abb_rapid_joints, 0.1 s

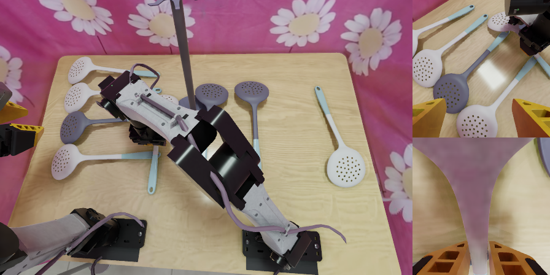R joints 53 135 114 -73 -4 54, 254 131 27, -10 -1 -99, -1 -100 1, 14. L joints 53 82 79 -89 42 92, 223 349 224, 52 -40 -75, -61 -79 0, 60. Camera 64 -47 614, 34 5 -94, 6 -100 -3
T_ROB_R: MoveAbsJ [52.9,135.2,113.9,-72.9,-3.6,53.7], vmax, fine, tool0;
T_ROB_R: g_MoveTo 14.5;
T_ROB_L: MoveAbsJ [53.4,81.8,79.2,-88.9,41.8,92.1], vmax, fine, tool0;
T_ROB_L: g_MoveTo 60.3;

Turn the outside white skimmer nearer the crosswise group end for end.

T_ROB_R: g_MoveTo 13.6;
T_ROB_L: g_MoveTo 60.1;
